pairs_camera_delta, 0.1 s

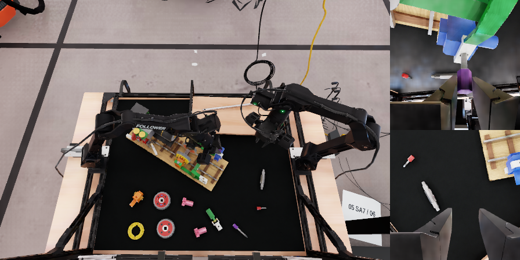R 247 49 880, -23 71 67, -74 -57 35, 24. L 100 86 978, 60 49 63, 31 -87 38, 12. Camera 1043, -1 -41 -91

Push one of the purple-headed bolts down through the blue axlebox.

R: position x=+0 y=+0 z=+0 rotation rx=+0.1 ry=-0.1 rz=+0.0 grip=-1 | L: position x=+0 y=+1 z=+4 rotation rx=+0.0 ry=+0.0 rz=-0.1 grip=-7
